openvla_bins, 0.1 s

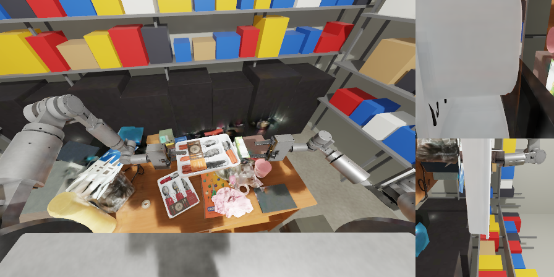R 247 60 736, -100 6 -3, -2 -69 -72, 96. L -123 88 733, 100 -7 5, 1 69 72, 37. Base. Camera 1006, -2 -69 -72

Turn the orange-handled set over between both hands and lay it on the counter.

115 128 132 127 128 129 252 128 128 128 128 128 128 54 128 128 127
